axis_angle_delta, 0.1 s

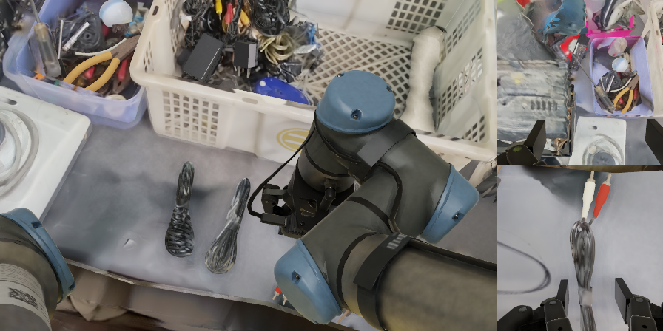R 296 -105 25, -13 -1 -99, -5 100 -1, 45. L 376 395 435, 49 0 -87, 1 -100 1, 88. Camera -1 1 797, 44 -1 -90, 21 -97 12

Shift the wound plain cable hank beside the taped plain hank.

right position: 0.0 0.1 2.0; rotation: -1.00 -0.04 0.05 0.1; gripper: 4.5
